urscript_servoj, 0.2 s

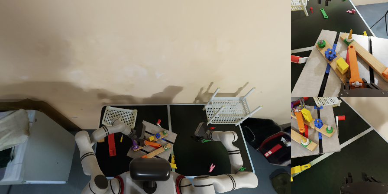R joints 10 70 -87 -91 -98 -80 -232, 344 -333 152, 30 33 -90, 84 -53 9, 31. L joints -57 -83 140 79 78 58 -120, 301 28 112, -10 -50 -86, -98 21 0, 37. Camera -12 21 1329, 50 0 -87, 0 -100 0
servoj([0.1746, 1.2250, -1.5269, -1.5876, -1.7179, -1.3878, -4.0436]) # right
rq_move(129) # right
servoj([-0.9911, -1.4442, 2.4348, 1.3715, 1.3576, 1.0090, -2.0890]) # left
rq_move(105) # left

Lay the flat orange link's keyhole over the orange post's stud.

rq_move(127) # right
rq_move(255) # left
